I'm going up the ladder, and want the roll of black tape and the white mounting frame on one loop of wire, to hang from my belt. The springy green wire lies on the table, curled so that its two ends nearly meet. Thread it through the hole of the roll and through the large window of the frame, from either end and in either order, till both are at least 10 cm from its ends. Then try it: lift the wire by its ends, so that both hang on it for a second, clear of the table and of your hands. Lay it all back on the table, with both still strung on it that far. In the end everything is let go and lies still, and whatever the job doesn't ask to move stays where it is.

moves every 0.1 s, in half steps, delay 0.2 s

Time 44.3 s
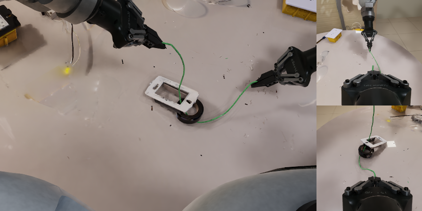C563 R582699362430571489485500599002e668581318 L526660356576565506508501400002e420565290

R482430494499504506499 L484494498
R482432494499504508499 L484494498
R484434496499504506499e524492464 L484490498
R482430496499504506499e524492462 L484484500
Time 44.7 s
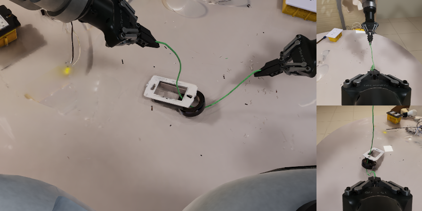C563 R579686361427568491488500599002e672576312 L523659355576565507508501400002e419565287

R482434498501502506499 L486484501
R484436496 L484480500
R484430494500502502499 L482474498
R484436498 L486476501
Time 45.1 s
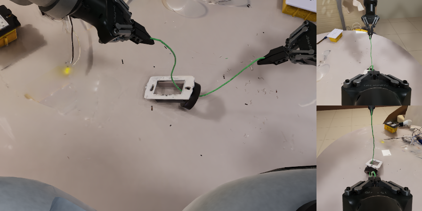C563 R576673361425565493491500600002e676573306 L520656355576565506508501400002e418565284

R482430496 L484466498
R480416494 L480456496
R476404496 L480446500
R476406496 L480446498
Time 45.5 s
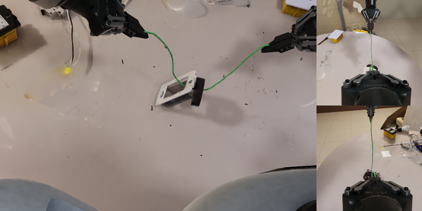C563 R573659360424565493492501600002e678570301 L517649354576565506508500400002e416565279

R478406496 L480446500e487510469
R478406496e506490480 L478446500e489510471
R486444497e505498488 L488466503
R494478499 L495486506
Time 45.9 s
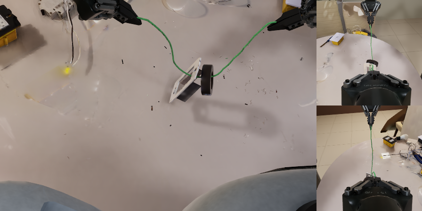C563 R568639359424565493492501600002e678565297 L512638353576565506508500400002e414565273

hold
hold
hold
hold
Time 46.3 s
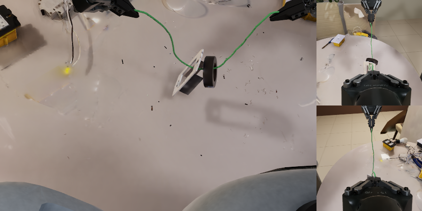C563 R567636359424565493491500600002e679565296 L512636353576565507508501400002e413565271

hold
hold
hold
hold
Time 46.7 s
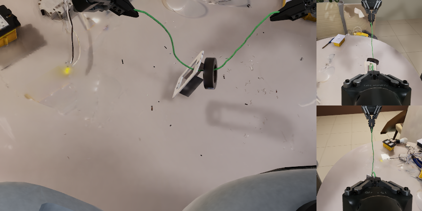C563 R567636359424565493491500600002e679565296 L511636353576565507508501400002e413565271

hold
hold
hold
hold
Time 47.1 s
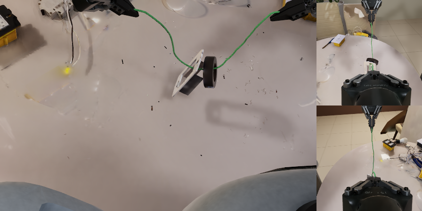C563 R567636359424565493491500600002e679565296 L511636354576565507508501400002e413565271

hold
hold
R501530494 L501530492
R501560486 L501560486
R500552482 L502552484
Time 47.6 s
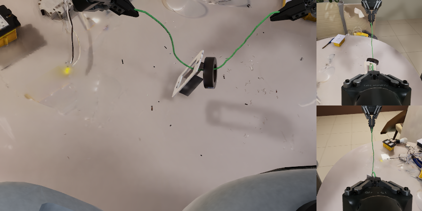C563 R567637359424565494492499600002e679566296 L512637354576565507508502400002e413566271

R500550482 L505550486
R500562484 L507560489
R500578476 L510576481
R498574478 L514572483
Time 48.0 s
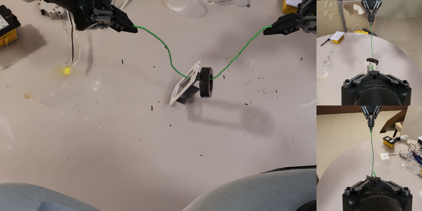C563 R567649357424565494492499600002e679569297 L512649351576565507508501400002e413568273

R500570482 L520570486
R500568484 L521568488
R498568496498492500499 L520566498498504498499
R499568506498488500499 L521568508498508498499
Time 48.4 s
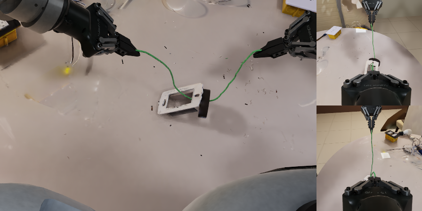C563 R567661355424564494492499600002e679572300 L515661350576565507508501400002e414570278

R502570520500484498499 L517566528500512500499
R501566526500482498499 L516562538500514502499
R500544522500488498499 L507540529500508502499
R501542526500486498499 L505536533500510500499e527524551
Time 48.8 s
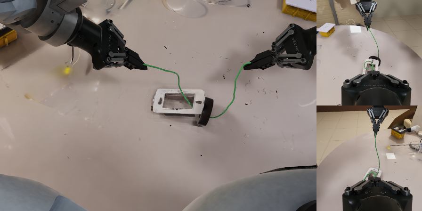C563 R567675357425564486481499598002e672575312 L521675353577564500499500400002e421572293

R499548534500478500499 L512544541500516500499e541534568
R501546534500480498499 L510542543500514502499
R500548536500482498499 L508542545502514500499
R498552540500478500499e440550556 L509550549502516500499
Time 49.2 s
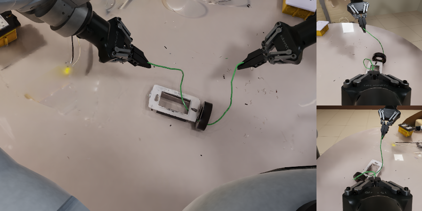C563 R567683362427564476469500595002e663579323 L523683359576565492489500401002e429577306

R497546534500482498499 L506544541500512502499
R494546538502482496499 L508542545502512502499
R492548537502478496499 L513548548502516502499
R491542531502484498499 L512540539502512502499
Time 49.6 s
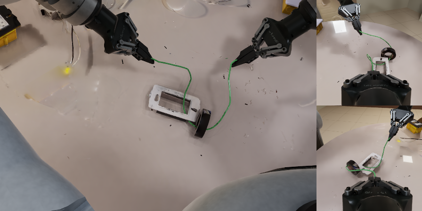C563 R567690368431565467457500590002e653586332 L526690366575565485480500402002e438583317

R491542531502484496499 L510538543502510502499
R491550533505478494499 L516546546502516504499
R485538527504484496499 L519536536502512502499
R488536523505488494499 L512532539504508502499
